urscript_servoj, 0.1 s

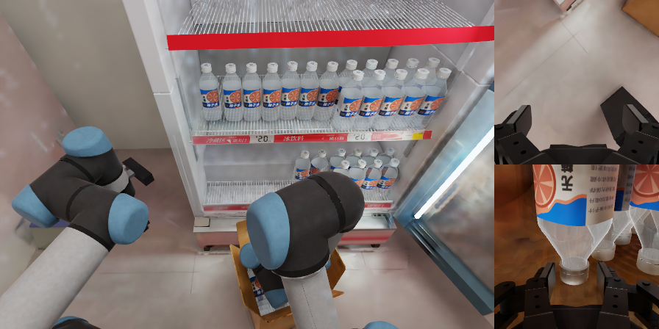R joints -157 -54 142 -183 -131 182, 357 -180 233, 32 -57 -75, -21 73 -65, 40. L joints -205 -116 116 -89 -90 19, 330 298 590, -2 0 -100, -69 -73 1, 85. Camera -59 0 1216, 67 -3 -74, -7 -100 -2
servoj([-2.7341, -0.9495, 2.4870, -3.2003, -2.2872, 3.1830]) # right
rq_move(135) # right
servoj([-3.5733, -2.0184, 2.0232, -1.5551, -1.5753, 0.3252]) # left
rq_move(0) # left

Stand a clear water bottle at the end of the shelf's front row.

servoj([-2.7549, -0.8842, 2.4831, -3.2789, -2.3064, 3.1526]) # right
rq_move(134) # right
